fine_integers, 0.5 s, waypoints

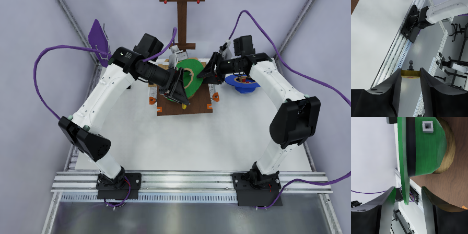R 397 -74 240, 31 81 -50, 1 -53 -85, 40. L 227 8 323, -13 -84 -53, -54 -39 75, 28. Camera -117 18 842, 47 4 -88, 0 -100 -4
39719,-7442,24028,-21098,1762,-3387,3973,22716,850,32299,20205,-6815,2077,2757

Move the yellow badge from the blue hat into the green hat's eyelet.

40563,-7473,24538,-21096,1807,-3850,3964,22706,853,32314,20222,-6807,2075,0
